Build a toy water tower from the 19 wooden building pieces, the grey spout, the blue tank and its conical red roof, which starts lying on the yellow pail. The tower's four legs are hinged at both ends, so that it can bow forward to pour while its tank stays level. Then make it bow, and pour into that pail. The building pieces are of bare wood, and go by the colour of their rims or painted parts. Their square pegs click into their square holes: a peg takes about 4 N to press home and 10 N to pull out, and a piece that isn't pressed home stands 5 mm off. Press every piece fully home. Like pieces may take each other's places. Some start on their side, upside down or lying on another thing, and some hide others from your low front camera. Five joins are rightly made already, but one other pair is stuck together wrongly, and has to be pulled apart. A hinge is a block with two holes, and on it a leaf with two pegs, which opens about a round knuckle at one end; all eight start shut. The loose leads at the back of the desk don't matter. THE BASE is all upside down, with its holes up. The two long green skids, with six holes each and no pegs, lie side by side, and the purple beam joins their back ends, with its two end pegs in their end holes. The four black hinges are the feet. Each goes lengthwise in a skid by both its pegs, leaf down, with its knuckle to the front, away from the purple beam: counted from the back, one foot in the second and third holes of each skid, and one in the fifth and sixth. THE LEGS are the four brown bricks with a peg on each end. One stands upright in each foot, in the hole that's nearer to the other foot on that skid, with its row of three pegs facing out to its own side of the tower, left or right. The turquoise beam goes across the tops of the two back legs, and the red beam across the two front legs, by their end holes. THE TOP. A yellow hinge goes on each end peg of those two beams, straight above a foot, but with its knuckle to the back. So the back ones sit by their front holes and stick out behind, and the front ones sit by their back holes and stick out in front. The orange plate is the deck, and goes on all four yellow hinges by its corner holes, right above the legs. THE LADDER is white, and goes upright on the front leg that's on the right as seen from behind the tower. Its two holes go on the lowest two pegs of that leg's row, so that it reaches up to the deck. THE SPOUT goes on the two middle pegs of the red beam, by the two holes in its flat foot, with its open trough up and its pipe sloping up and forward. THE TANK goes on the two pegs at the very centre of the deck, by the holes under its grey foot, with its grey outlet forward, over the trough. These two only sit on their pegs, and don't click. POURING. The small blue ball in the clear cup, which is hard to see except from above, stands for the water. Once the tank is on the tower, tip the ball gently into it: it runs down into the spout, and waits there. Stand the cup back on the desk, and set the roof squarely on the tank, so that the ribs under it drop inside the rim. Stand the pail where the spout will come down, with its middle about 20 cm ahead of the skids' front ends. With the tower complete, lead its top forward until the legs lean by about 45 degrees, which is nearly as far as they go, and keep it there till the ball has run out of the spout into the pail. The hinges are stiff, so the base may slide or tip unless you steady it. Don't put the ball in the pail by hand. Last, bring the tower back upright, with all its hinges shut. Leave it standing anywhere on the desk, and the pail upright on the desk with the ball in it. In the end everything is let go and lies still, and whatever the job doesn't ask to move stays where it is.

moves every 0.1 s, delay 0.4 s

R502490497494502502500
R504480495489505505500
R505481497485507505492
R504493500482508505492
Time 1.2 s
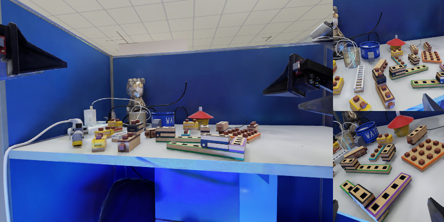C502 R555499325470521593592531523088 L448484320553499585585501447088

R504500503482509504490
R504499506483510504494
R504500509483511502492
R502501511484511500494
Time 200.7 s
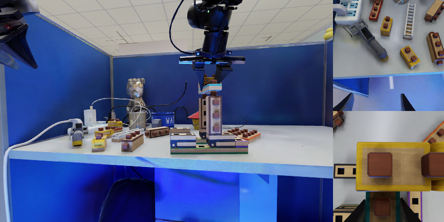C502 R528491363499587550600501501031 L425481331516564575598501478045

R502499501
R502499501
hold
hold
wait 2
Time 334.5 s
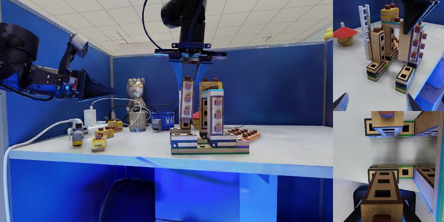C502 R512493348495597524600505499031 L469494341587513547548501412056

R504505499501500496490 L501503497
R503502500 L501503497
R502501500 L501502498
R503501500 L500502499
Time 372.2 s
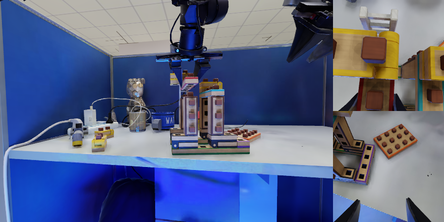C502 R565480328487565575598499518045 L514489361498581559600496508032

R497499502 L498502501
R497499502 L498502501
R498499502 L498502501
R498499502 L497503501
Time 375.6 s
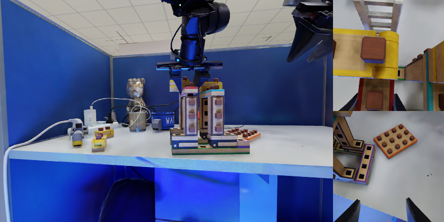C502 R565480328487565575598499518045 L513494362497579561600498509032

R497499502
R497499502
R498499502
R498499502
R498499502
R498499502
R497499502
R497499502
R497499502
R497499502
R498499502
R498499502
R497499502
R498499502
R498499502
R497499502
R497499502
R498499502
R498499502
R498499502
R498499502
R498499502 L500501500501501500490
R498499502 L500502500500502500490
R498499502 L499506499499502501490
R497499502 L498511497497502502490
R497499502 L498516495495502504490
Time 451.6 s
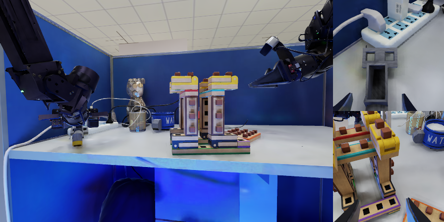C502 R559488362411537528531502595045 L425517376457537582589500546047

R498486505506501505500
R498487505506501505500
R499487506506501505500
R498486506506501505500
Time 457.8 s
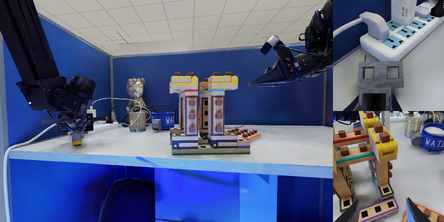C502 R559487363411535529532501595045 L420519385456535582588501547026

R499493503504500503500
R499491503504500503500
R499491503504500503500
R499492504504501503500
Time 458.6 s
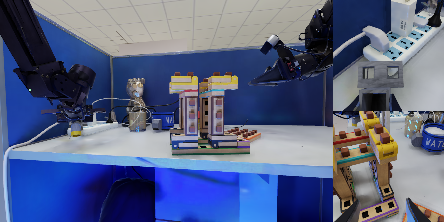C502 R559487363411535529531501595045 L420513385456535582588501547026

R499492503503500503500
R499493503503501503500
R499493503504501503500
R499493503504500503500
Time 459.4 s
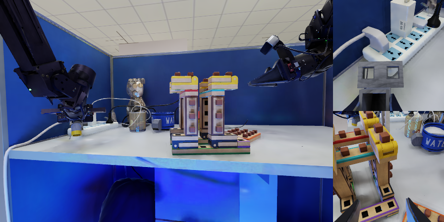C502 R559487363411535529532501595045 L420513385456535583588501547026

R499492503504500503500
R499491503504500503500
R499491503503500503500
R499492503504500503500
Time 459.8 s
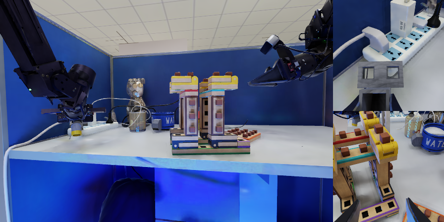C502 R559487363411535529532501595045 L420513385456535583588501547026

R499493503504500503500
R499493503503501503500
R499493503503501503500
R499493503504500503500
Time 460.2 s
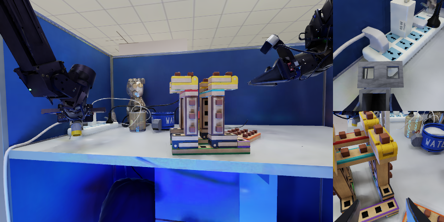C502 R559486363411535529532501595045 L420513385456535583588501547026

R499492503504500503500
R499492503504501503500
R499493504504501503500
R499492504504500503500
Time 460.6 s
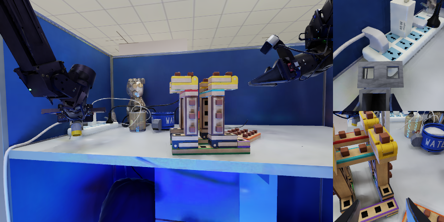C502 R559487363411535529531501595045 L420513385456535583588501547026

R499491503504500503500
R499492503503500503500
R499493503503500503500
R499493503503501503500
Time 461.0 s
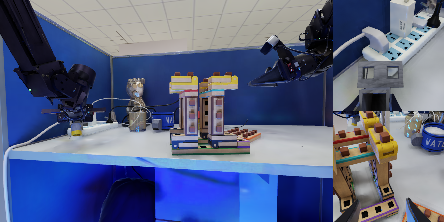C502 R559487363411535529532501595045 L420513385456535583588501547026

R499493503504501503500
R499493503504500503500
R499492503504500503500
R499491503504500503500
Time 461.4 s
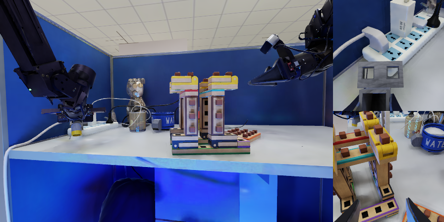C502 R559486363411535529531501595045 L420513385456535583588501547026

R499492504504501503500
R499492503504501503500
R499492503504500503500 L507479504498504501490
R499491503504500503500 L514459508496509502490
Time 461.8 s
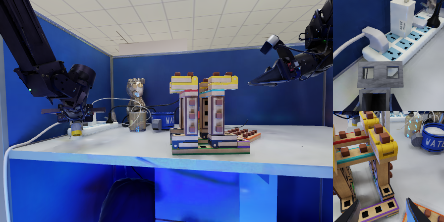C502 R559487363411535529532501595045 L420513385456535583588501547026

R499492503503500503500 L524455512494514504490
R499493503503500503500 L531468512490516505490
R499493503504501503500 L536481510487518506490
R499493504504501503500 L536482509487518506490
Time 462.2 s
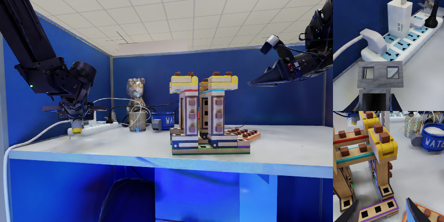C502 R559486363411535529532501595045 L422505387460536584591502542026

R499492504504500503500 L535482507489518506490
R499491503504500503500 L534484505490518506490
R499492503503500503500 L522492501493512504490
R499493503503500503500 L522492500493512504490
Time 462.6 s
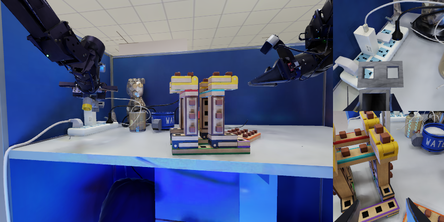C502 R559487363411535529532501595045 L433494392474543587597510524026

R499493503504500503500 L527490500491514505490
R499493503504501503500 L523491500494512503490
R499494503503501503500 L524493497493513503490
R499493504504500503500 L528492496492515504490
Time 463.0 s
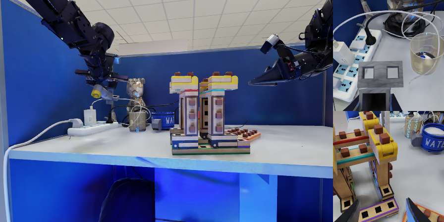C502 R559486363411535529532501595045 L444488394489550586599517503026

R499491503504500503500 L521492497495511503490
R499492503504500503500 L523493494495513504490
R499493503503501503500 L526492492493515505490
R499493504503501503500 L533487489492519504490
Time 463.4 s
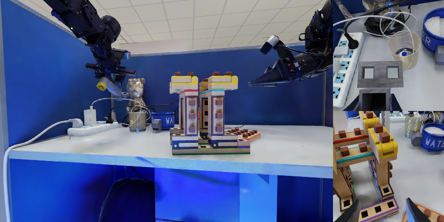C502 R559487363411535529532501595045 L455482395503557582596520483026

R499492504504500503500 L535487486492520504490
R499492503504500503500 L532491484492520505490
R499492503504500503500 L531492482492520505490
R499493503504500503500 L530492480493520504490
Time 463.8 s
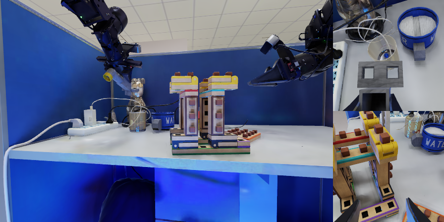C502 R559487363411535529532501595045 L464478393513561578592522467026

R499493503503501503500 L530492478493520503490
R499493503503501503500 L529493476493521503490
R499493503504500503500 L528494474493521503490
R499492503504500503500 L526495472493521502490
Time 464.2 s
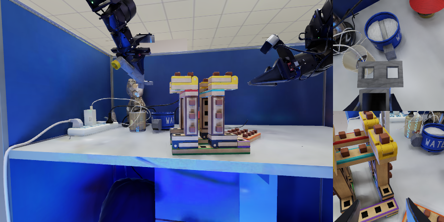C502 R559486363411535529531501595045 L476472388528568567579523444026

R499492503504500503500 L525496471493521502490
R499492503504501503500 L524497470493521501490
R499492503503501503500 L523498469493521501490
R499492504504500503500 L521500468493522500490
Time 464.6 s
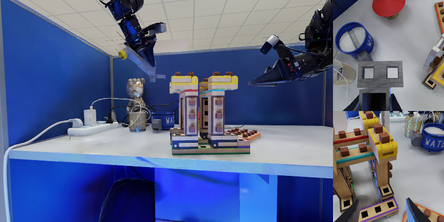C502 R559487363411535529532501595045 L487467381542573554562520424026

R499492503504500503500 L520501468493522500490
R499492503504500503500 L519504469493521499490
R499493503503501503500 L517507471493519499490
R499493503503501503500 L512507478495514499490
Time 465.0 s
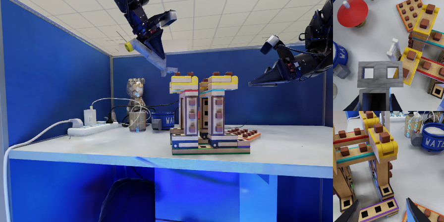C502 R559487363411535529532501595045 L497464370555577534537515408026

R499493503504500503500 L507510486496510499490
R499492503504500503500 L505512491496508499490
R499492503504500503500 L505510494497506499490
R499492504504500503500 L505509495497505499490
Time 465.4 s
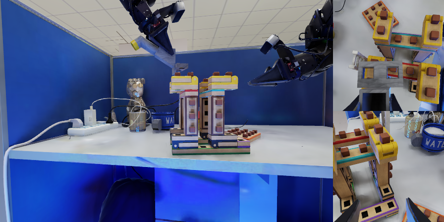C502 R559487363411535529532501595045 L503466361561578516515509402026

R499492504504501503500 L504510495497504499490
R499493503503501503500 L504509495497505499490
R499492503504500503500 L504507495497505499490
R499491503504500503500 L504505494497504499490
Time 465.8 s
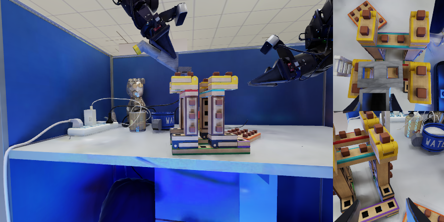C502 R559486363411535529531501595045 L505470360562578510508507401026

R499492503504500503500 L502506494497503499490
R499493503503500503500 L501504494497502499490
R499492503503501503500 L502500496
R499493504504501503500 L501498496
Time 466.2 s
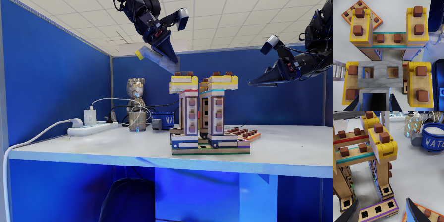C502 R559486363411535529532501595045 L506473359562578507504505400026

R499493504504500503500 L501498496
R499492503504500503500 L500499496
R499492503504500503500 L500499495
R499493503503500503500 L500500495
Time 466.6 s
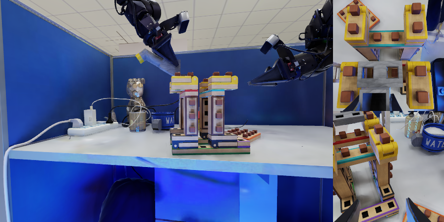C502 R559487363411535529532501595045 L506474359562578505503504400025

R499493503503501503500 L500500495
R499493503503501503500 L501499496
R499493503504500503500 L501498496
R499492503504500503500 L501499495
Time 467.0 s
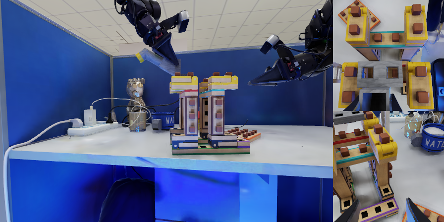C502 R559486363411535529532501595045 L506474359562578506503505400025

R499492503504500503500 L500501495
R499492503504501503500 L500501495
R499492503504501503500 L501500496
R499492504504500503500 L501499496
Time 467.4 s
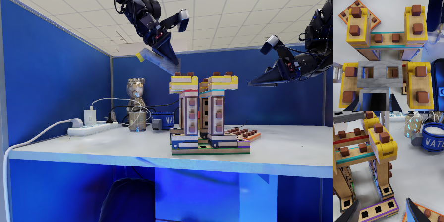C502 R559487363411535529532501595045 L506473359562578506503505400025

R499491504504500503500 L501499496
R499492503503500503500 L501500495
R499493503503501503500 L501500495
R499493503504500503500 L501499496
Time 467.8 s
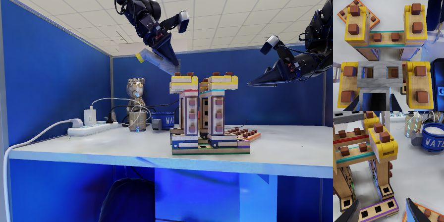C502 R559487363411535529532501595045 L506474359562578505503504400025

R499493503504500503500 L501498496
R499492503504500503500 L500499496
R499493503503501503500 L500500496
R499492504503501503500 L501499496
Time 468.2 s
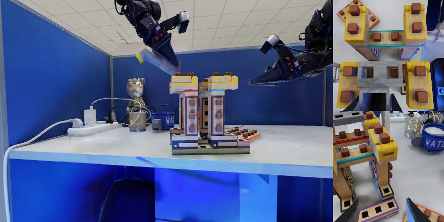C502 R559487363411535529532501595045 L506474359562578505503504400025

R499492504504500503500 L501498496
R499492503504500503500 L500499496
R499492503504500503500 L500500496
R499493503503501503500 L501499496
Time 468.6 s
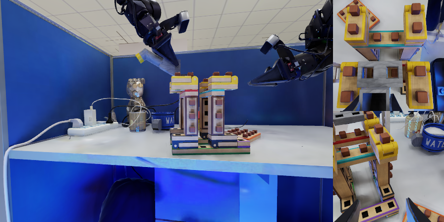C502 R559487363411535529532501595045 L506474359562578505503504400025

R499493503503501503500 L501498496
R499493503504500503500 L500499496
R499492503504500503500 L500500496
R499492503504500503500 L500500496
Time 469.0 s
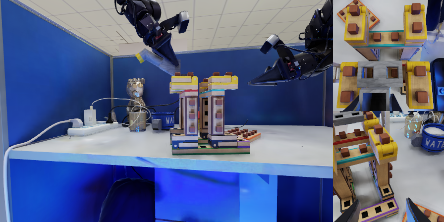C502 R559486363411535529532501595045 L506474359562578505503504400025

R499492503504500503500 L500499496
R499492503504501503500 L501499496
R499493504503501503500 L501499496
R499493504504500503500 L500499496
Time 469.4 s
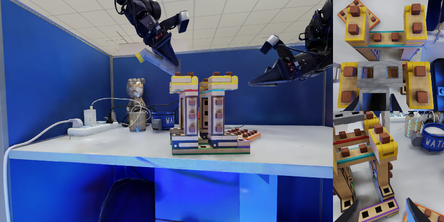C502 R559486363411535529532501595045 L506474359562578505503504400025

R499492503504500503500 L500500496
R499492503504500503500 L500500496
R499493503503500503500 L500500496
R499492503503501503500 L500500495
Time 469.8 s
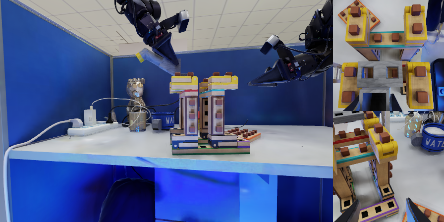C502 R559487363411535529532501595045 L506473359562578506503505400025

R499493504503501503500 L500500495
R499493504504500503500 L500500496
R499492503504500503500 L501498496
R499492503504500503500 L501498496
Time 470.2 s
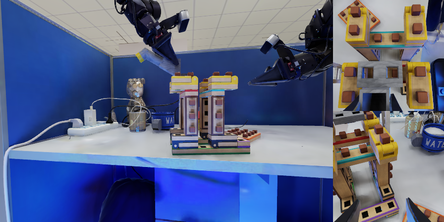C502 R559486363411535529531501595045 L506474359562578506503505400025

R499493503504500503500 L501498496
R499493503504501503500 L500499496
R499493503503501503500 L500500496
R499492504504500503500 L501499496
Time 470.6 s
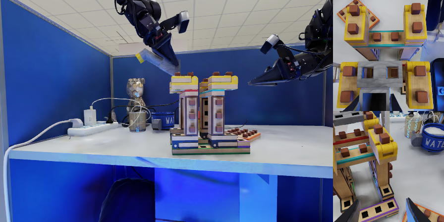C502 R559486363411535529532501595045 L506474359562578505503504400025

R499491503504500503500 L501499496
R499492503503500503500 L500499496
R499493503503501503500 L500500496
R499493503504501503500 L500500496
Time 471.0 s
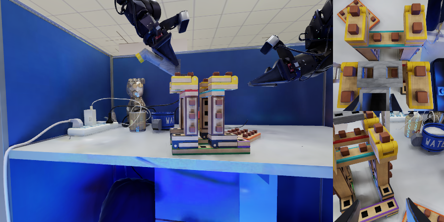C502 R559487363411535529532501595045 L506474359562578505503504400025

R499493503504500503500 L501500496
R499491503504500503500 L501500496
R499491503504500503500 L500500496
R499493504504501503500 L500500497
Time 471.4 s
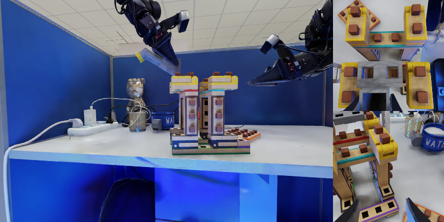C502 R559487363411535529532501595045 L506474359562578506503505400025

R499493504504501503500 L500500497
R499492503504500503500 L500499497
R499491503504500503500 L500499497
R499491503503500503500 L500499497
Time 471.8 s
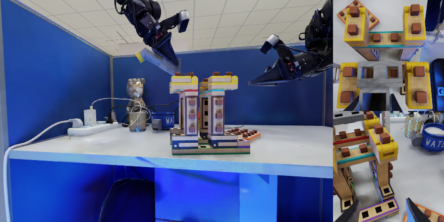C502 R559486363411535529531501595045 L506474359562578505503504400025

R499492503503500503500 L500499497
R499493503504500503500 L500499497
R499494503504501503500 L501498497
R499494504503501503500 L501497498
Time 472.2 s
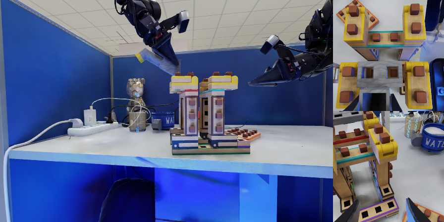C502 R559486363411535529532501595045 L506474358562578505503504400025

R499493504504501503500 L500497498
R499491503504500503500 L500499497
R499491503504500503500 L500500497
R499491503504500503500 L500500497
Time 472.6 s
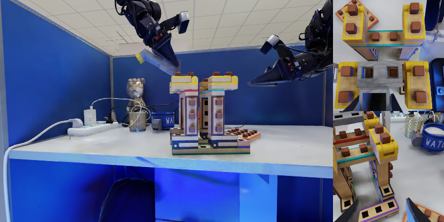C502 R559487363411535529531501595045 L506474358562578504503503400025

R499492503504500503500 L500500497
R499492503504500503500 L500499497
R499493504503501503500 L501498498
R499493504503501503500 L501497498
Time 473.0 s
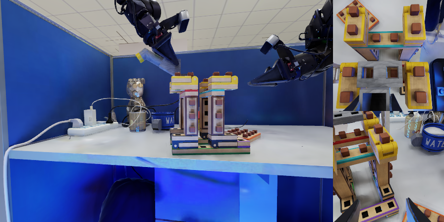C502 R559486363411535529532501595045 L506474358562578505503504400025

R499493504504500503500 L501501497
R499493503504500503500 L501506497498501500490
R499492503504500503500 L501503498
R499493503503500503500 L501502498
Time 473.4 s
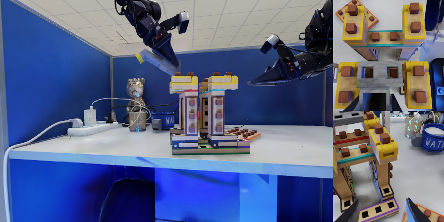C502 R559486363411535529532501595045 L506474358562578504503503400025

R499493503503501503500 L501505498
R499493503503501503500 L501504498498501499490
R499493503504500503500 L502501498
R499492503504500503500 L501502497
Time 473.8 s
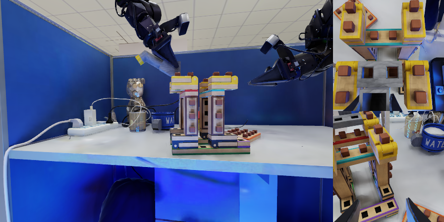C502 R559486363411535529531501595045 L506476358562579503502502400025

R499492503504500503500 L501503498
R499492503504501503500 L501498498
R499492504504501503500 L500497498
R499492504504500503500 L500496498
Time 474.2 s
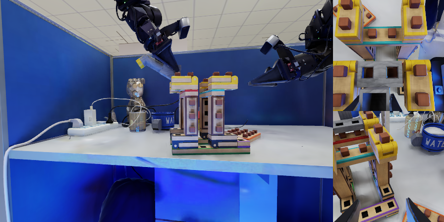C502 R559487363411535529532501595045 L506479358561579502502501400025

R499491503504500503500 L500496498
R499492503504500503500 L500497498
R499493503503500503500 L500496498
R499493503503501503500 L500496498
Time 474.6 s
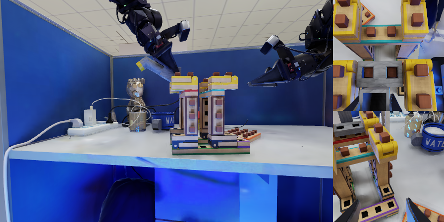C502 R559487363411535529532501595045 L507480358562579502502501400025

R499493503503501503500 L500496498
R499493503504500503500 L500496498
R499492503504500503500 L500496498
R499492503504500503500 L500497498
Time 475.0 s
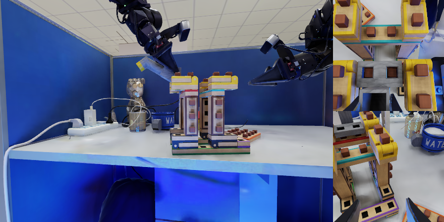C502 R559486363411535529531501595045 L507480358562579502502501400025

R499492504504501503500 L500497498
R499492504504501503500 L500497498
R499492503504500503500 L500497498
R499492503504500503500 L500497498
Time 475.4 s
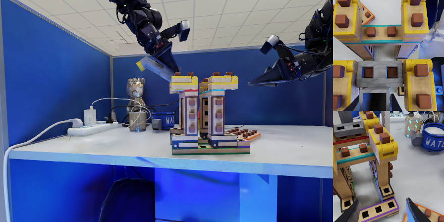C502 R559487363411535529532501595045 L507480358562579502502501400025

R499492503504500503500 L500498498
R499492503504500503500
R499492503504500503500
R499492503503501503500
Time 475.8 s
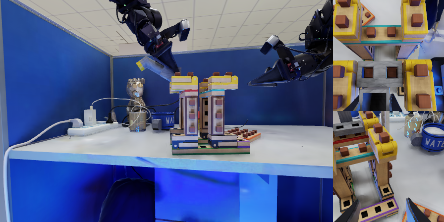C502 R559487363411535529532501595045 L507479358562578502502501400025

R499493504503501503500
R499493504504500503500
R499492503504500503500
R499492503503500503500
